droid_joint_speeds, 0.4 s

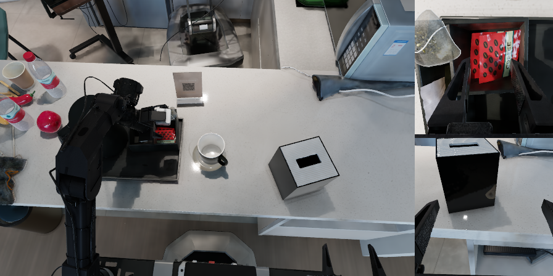R joints 1 0 -2 2 2 -1, 121 -323 163, 100 5 -4, 5 -100 2, 101. L joints -9 133 -115 52 -27 79, 456 189 98, 20 -48 -86, -98 -5 -20, 38. Camera 67 18 855, 44 2 -90, 6 -100 0

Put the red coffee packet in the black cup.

[0.00, 0.00, 0.00, 0.00, 0.00, 0.00, 0.00, 0.00, 0.01, 0.00, 0.00, 0.00, 0.00, 0.62]
